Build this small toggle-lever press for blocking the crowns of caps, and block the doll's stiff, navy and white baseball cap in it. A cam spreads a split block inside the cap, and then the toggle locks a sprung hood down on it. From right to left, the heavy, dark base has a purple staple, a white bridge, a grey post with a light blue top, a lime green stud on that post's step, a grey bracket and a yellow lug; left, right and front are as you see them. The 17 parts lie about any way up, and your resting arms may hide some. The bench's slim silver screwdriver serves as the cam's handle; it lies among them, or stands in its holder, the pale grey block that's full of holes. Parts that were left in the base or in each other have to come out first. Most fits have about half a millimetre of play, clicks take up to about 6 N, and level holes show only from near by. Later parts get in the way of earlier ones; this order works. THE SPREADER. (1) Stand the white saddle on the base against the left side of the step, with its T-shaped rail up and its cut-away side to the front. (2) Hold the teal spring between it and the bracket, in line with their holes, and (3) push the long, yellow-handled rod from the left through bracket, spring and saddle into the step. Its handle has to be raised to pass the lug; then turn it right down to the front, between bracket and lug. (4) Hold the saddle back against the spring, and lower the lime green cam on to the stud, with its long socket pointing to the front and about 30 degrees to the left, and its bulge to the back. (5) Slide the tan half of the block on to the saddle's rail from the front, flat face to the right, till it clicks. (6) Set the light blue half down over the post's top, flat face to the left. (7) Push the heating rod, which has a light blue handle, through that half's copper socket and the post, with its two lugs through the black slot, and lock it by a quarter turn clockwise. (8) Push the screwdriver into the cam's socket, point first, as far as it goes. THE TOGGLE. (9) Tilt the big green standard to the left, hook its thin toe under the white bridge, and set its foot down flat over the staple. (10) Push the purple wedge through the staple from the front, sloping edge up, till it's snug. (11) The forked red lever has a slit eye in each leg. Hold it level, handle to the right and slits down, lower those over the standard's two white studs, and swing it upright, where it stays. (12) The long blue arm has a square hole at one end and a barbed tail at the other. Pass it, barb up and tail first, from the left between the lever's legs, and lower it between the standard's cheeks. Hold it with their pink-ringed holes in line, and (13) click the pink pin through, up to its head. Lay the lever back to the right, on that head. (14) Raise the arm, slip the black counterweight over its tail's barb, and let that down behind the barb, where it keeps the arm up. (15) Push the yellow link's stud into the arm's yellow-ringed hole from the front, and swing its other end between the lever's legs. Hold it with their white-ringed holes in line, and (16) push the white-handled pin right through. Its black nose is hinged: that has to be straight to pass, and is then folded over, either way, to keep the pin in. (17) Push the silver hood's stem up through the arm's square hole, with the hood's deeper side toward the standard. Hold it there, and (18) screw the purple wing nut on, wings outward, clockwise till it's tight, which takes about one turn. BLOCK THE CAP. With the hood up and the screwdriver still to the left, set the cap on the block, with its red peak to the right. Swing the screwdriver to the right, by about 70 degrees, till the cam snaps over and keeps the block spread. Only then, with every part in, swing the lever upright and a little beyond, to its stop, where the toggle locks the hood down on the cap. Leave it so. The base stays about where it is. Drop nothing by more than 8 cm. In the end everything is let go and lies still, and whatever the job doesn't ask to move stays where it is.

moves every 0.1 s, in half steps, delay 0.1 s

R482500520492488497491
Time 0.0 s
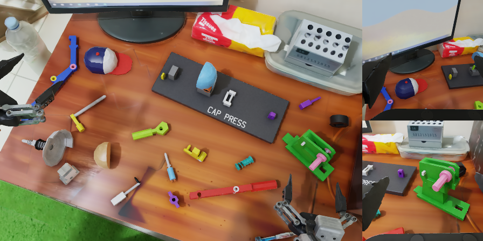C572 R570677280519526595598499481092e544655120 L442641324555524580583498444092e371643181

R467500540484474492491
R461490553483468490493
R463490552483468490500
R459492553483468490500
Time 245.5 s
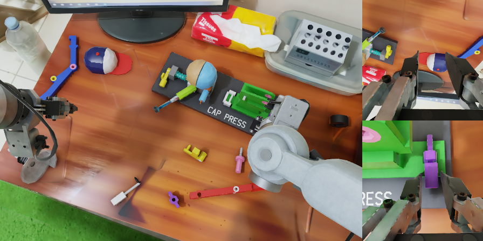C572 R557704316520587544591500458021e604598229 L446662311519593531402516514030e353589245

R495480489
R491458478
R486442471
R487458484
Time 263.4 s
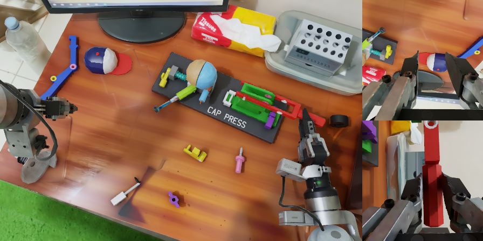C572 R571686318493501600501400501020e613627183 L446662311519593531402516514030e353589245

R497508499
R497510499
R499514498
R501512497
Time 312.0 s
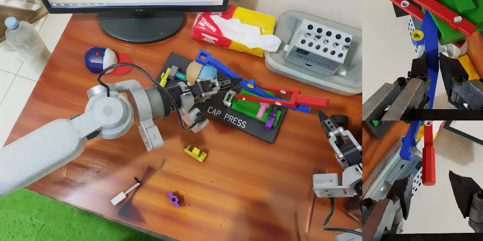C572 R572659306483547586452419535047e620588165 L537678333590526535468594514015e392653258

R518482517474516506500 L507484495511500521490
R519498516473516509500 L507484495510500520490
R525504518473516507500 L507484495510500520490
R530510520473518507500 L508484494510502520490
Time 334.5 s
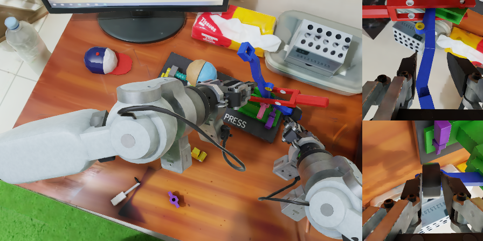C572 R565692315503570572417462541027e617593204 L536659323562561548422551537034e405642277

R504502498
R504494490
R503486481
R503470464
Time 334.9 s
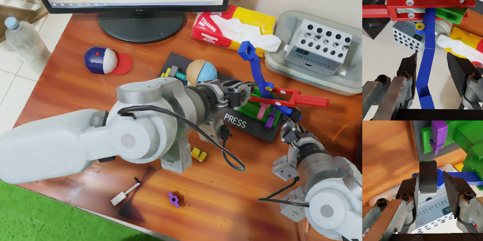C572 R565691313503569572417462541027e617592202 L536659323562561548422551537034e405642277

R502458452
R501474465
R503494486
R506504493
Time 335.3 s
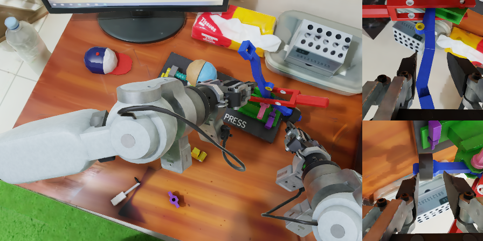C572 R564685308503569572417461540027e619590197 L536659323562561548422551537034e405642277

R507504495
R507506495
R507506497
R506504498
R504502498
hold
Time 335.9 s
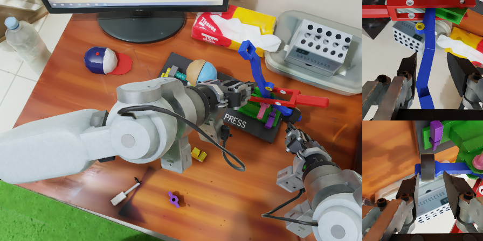C572 R565685307503570572417462541027e619590197 L536659323562561548422551537034e404642277

hold
hold
L481510486490492491515
L465520473481482484515
L463524468475480482512
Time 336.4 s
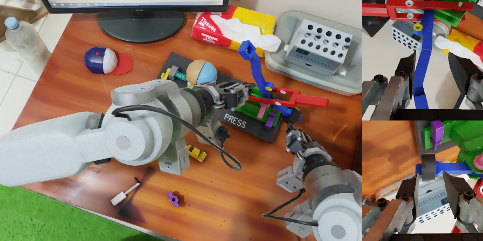C572 R565685307503570572417462541027e619590197 L534660322563561548422555530042e402643275

L470516469477482481500
L468516474477480481500
L467518472476480479500
L464520469476480479500
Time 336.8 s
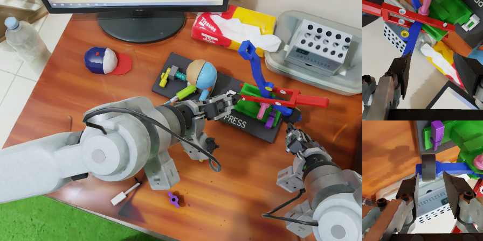C572 R565685307503570572417462541027e619590197 L527665316564561547428569508049e395647266

L461522468477480481500
L460522467476480479500
L458522467476480479500
L456524466475480482500
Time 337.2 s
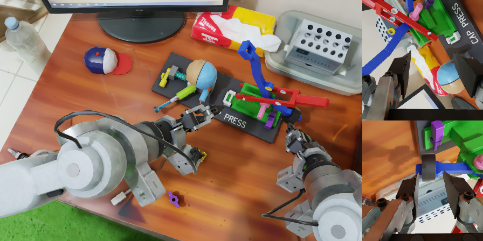C572 R565685307503570572417462541027e619590197 L517670309566560546441579482049e384649253

L458522465477482481500
L456524466477480481500
L451526466477480481500
L453526463476480479500
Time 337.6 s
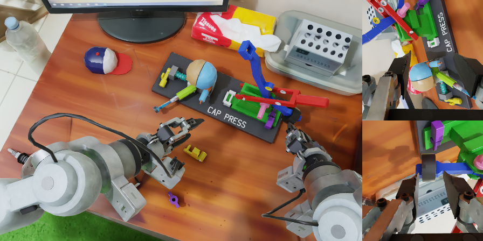C572 R565685307503570572417462541027e619590197 L509675302567558546456581461049e374648240

L451528464475480482500e456486414
L451528464475480482500e462484412
L451526466476478479500
L449528465477478481500
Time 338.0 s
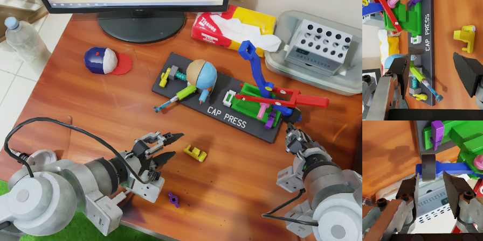C572 R565685307503570572417462541027e619590197 L499680295569556546475577442049e365643223

L448530463475480482500
L449528465475480482500
L449528465477478481500
L451528466477478481500
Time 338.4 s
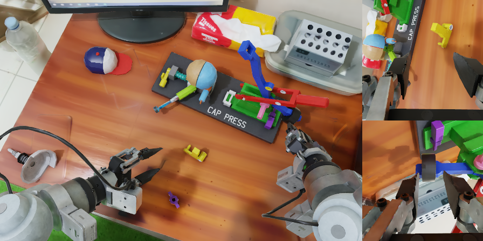C572 R565685307503570572417462541027e619590197 L490685288569555546493569428049e360637209

L451530464475480482500
L450528468475478482500
L449530471475478482500e504468416
L451528470477478481500
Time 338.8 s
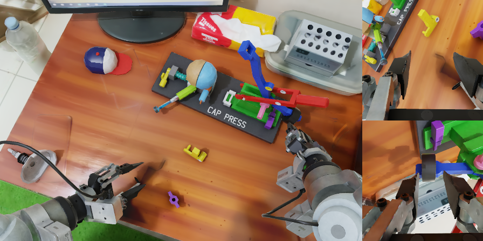C572 R565685307503570572417462541027e619590197 L481690281570554547513555417049e358629193

L450530473477478481500
L454530471475478482500
L453528474475478482500
L457524474475478482500
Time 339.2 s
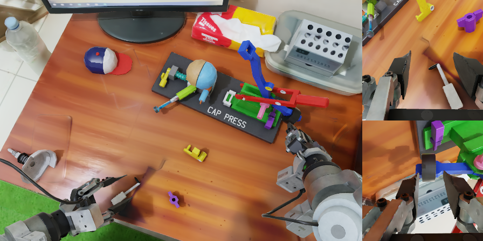C572 R565685307503570572417462541027e619590197 L473695275571552548532537413049e360623179

L458526476476478484500
L462524477475478482500
L466522480478480483500
L475516486485486491500
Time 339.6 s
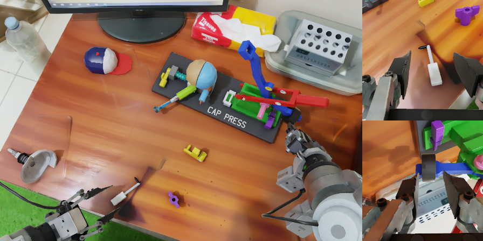C572 R565685307503570572417462541027e619590197 L465699269570551550550514415049e363618169

L480512489491490493500
L483510490493492492500
L483512490491494495500
L484510492494494496500
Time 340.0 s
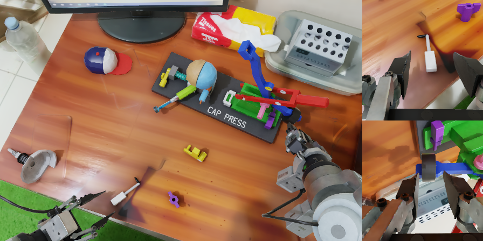C572 R565685307503570572417462541027e619590197 L462701267570550550555506417049e364616166

L486508493494494496500
L486510493494494496500
L486508493494494496500
L489508494497496497500
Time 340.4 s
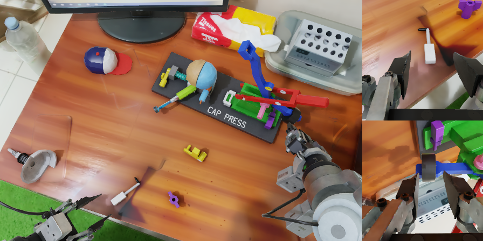C572 R565685307503570572417462541027e619590197 L459702266570550551558501419049e364615165

L493504499
L496502500
L498502501
hold
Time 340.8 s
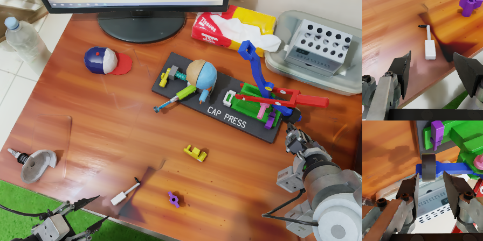C572 R565685307503570572417462541027e619590197 L459703265570550551559501419049e365615164

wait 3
L511512506496498502500
L520522511495496504500
L521520513495496504500
L518514512
L516510513
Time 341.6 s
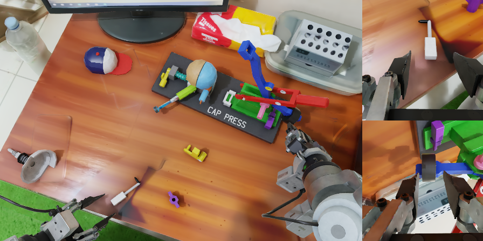C572 R565685307503570572417462541027e619590197 L462706268568554551560499420049e366620166

L513510510
L510510509
L505506507
L504508505
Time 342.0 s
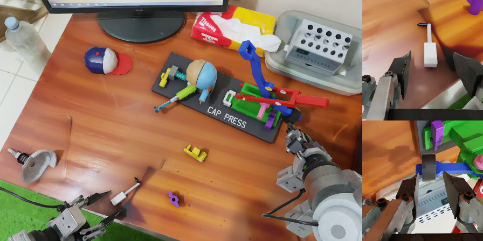C572 R565685307503570572417462541027e619590197 L465708269568553551560499420049e366623167

L507510506
L507510508
L505506507
L499504503
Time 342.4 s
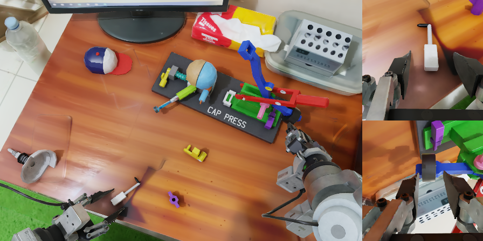C572 R565685307503570572417462541027e619590197 L466709270568553551560499420049e367626168

hold
hold
hold
L498500501501500502460
L498500501501500502460
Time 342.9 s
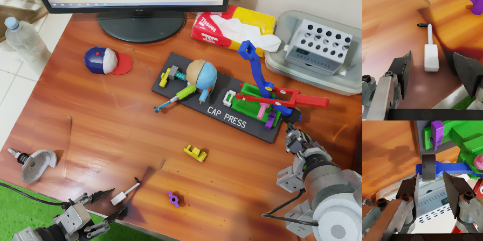C572 R565685307503570572417462541027e619590197 L466709270568553551560499420045e367626168

L500500500500500500460
L500500500500500500478
L500500500500500500485
L500500500500500500485
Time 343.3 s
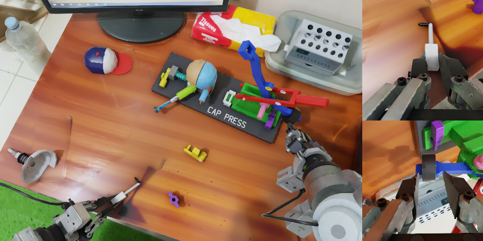C572 R565685307503570572417462541027e619590198 L466709270567554551561500420015e367626168

L500500500500500500485
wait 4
R470500495487502501500 L500474500
R441498492476506504500 L500450500
R439486504482502503500 L503452503
R441486503484502502500 L526464515502498499490
R436494496477504503500 L546468527501496497490
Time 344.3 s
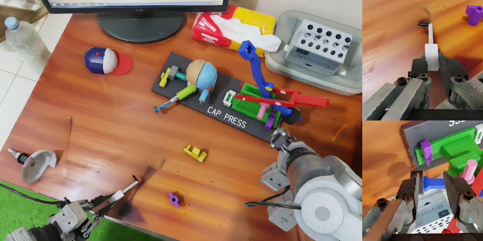C572 R556686305505581559420468551027e615588209 L466703271566555551561500421015e367625168

R429488501480502504500 L553462530503496497490
R434490501480504504500 L554468532503496497490
R432492498477506503500e463510569 L559472534503496497490
R425490501479504502500e458512571 L562472535503496497490
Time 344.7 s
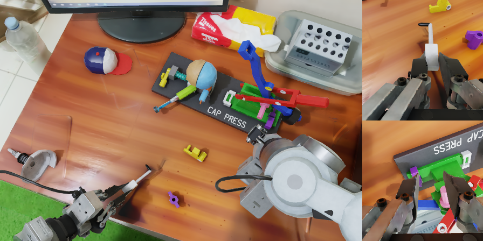C572 R542685303505590544423476559027e609588221 L477697278565553554564500423015e370633170

R451494503488502503500 L540480523
R452496500488502503500 L540480523503498497490
R441498492479506502500 L549482530501496497490
R420494496477504503500 L562474535503494497490
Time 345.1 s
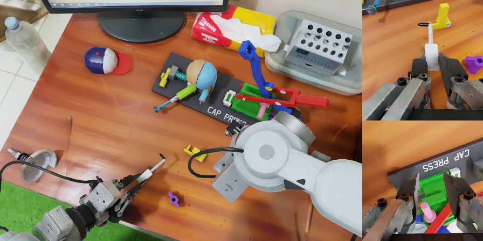C572 R530684301504595531425482563027e602589231 L486694283564552556566499425015e375643175

R454494504488502503500 L540480523
R458496502486504503500 L541480522503498497490e523538530
R450500494480506504500e452486546 L546482529501496497490e529546540
R439496499482504503500e445478551 L552478531503496497490
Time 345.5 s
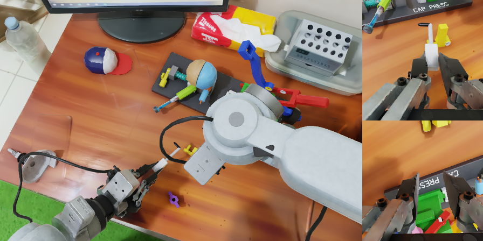C572 R521684300503598520427488567027e595589240 L493691288563550559568500427015e381652179

R463494504487504501500 L539486521
R471496503487504501500 L519494509
R473498502489502500500 L506498504
R472498501490502502500e468476522
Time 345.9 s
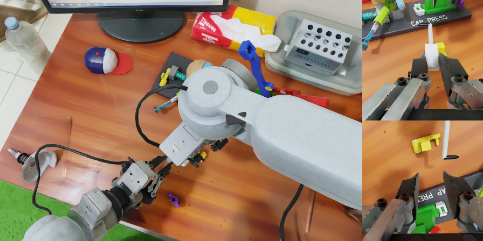C572 R512683300502600509429495570027e586586248 L499688291563549560569500428015e385658184

R478500498492502501500e471470518 Le487498516
R489498505496502500500 Le484496519
R486500502494502500500
R485498500494502500500
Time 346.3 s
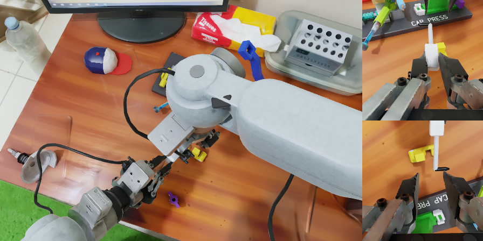C572 R508683299501600503430498571027e581582251 L499688291563549560569500428015e384658185

R482498499494500500500e477480512
R487500499e479474511
R496498506 Le483494518
Le485494517
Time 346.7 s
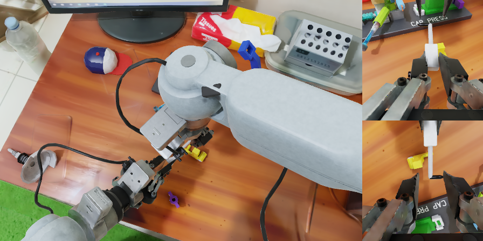C572 R506683299501600500430500571027e578580252 L499688292563549560569500428015e384658186

hold
hold
hold
R500510500498502501486
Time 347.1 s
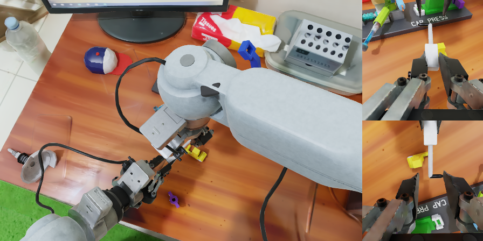C572 R506683299501600500430500571027e578581253 L499688292563549560569500428015e383657187

R500522500498502501486
R499528498498500501489
R499528498
R500524500
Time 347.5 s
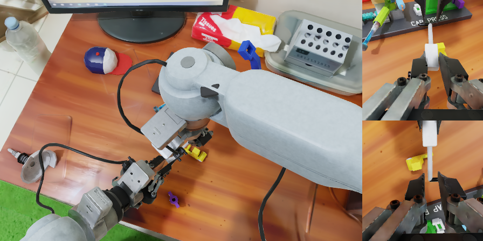C572 R506687299500600500430500572014e577582253 L499688291563549560569500428015e382657188

R499524498
R503516503e498496501
R510508509e500492500
R514500514
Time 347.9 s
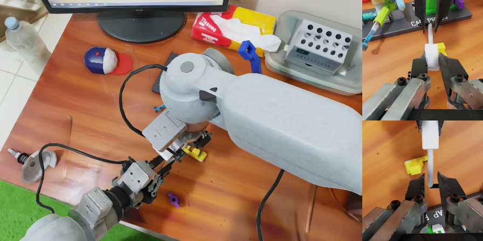C572 R506690299500600499430501571014e577583254 L499688291563549560569500428015e382657188

R513500512
R513500510
R516500513
R517500515
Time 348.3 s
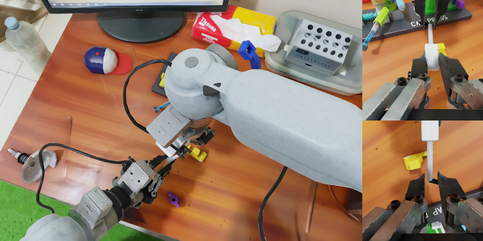C572 R507690301500600499430501571014e577583253 L499688292563549560569500428015e382657188

R516500513
R511500506
R508500503
R507500501
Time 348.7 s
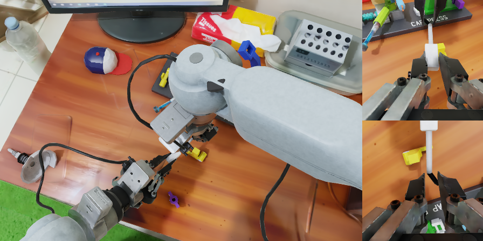C572 R508690302500600499430500571014e577583253 L499688292563549560569500428015e382657188

R507500501
R507500501
R504500500
hold
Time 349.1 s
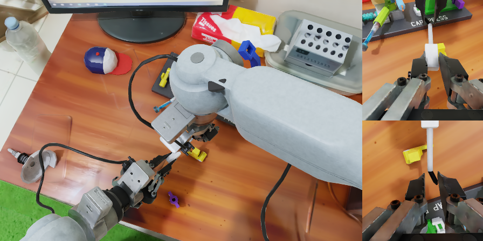C572 R509690302500600499430500572014e577583253 L499688292563549560569500428015e382657188

hold
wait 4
R500500500500502500492
R498500501500502500492
R497500499501500502495
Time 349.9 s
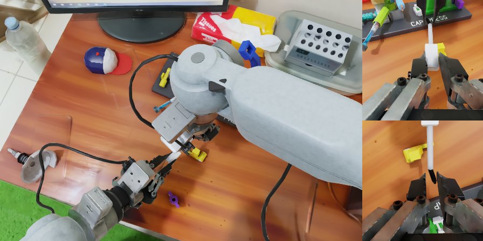C572 R509690303500600500431501572009e578583253 L499688291563549560569500428015e382657188

hold
hold
hold
hold
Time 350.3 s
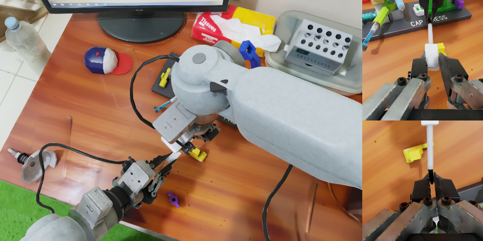C572 R509690303500600500431500572005e578583253 L499688291563549560569500428015e382657188

R498500501500500500525
R498500501500500500525
R500500500500500500519
R500500500500500500506
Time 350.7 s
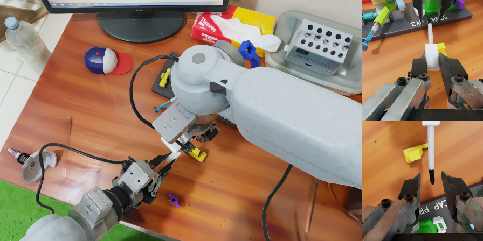C572 R509690303500600500431500572028e578583253 L499688292563549560569500428015e382657188

hold
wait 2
R500486500
R500470500
R501460502
